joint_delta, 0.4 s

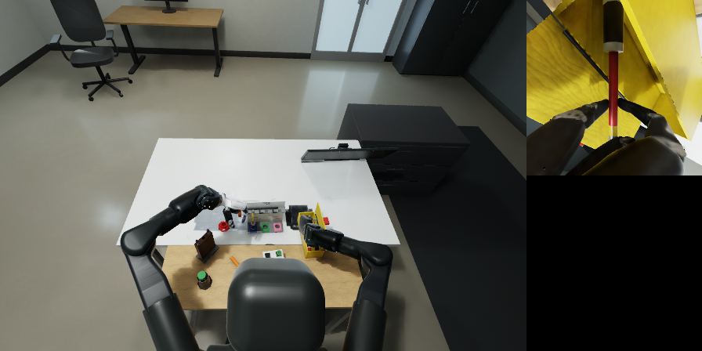R joints -78 -40 86 6 -53 -6 48, 551 -219 96, 41 -71 -57, 45 70 -55, 9, tips 5 103 174, 7 133 189, -8 97 125, -27 96 127, -46 98 126. L joints -107 52 -94 12 -30 -7 -41, 453 127 290, -53 -24 -81, 66 -72 -21, 36, tips 37 94 158, 40 153 167, 38 104 106, 57 107 99, 74 111 95. Camera -47 37 1144, 66 0 -75, 3 -100 3

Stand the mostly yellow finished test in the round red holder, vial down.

R500503499502504506502515t500498501i500505502 L500500500500500500500499t500500500i500500500
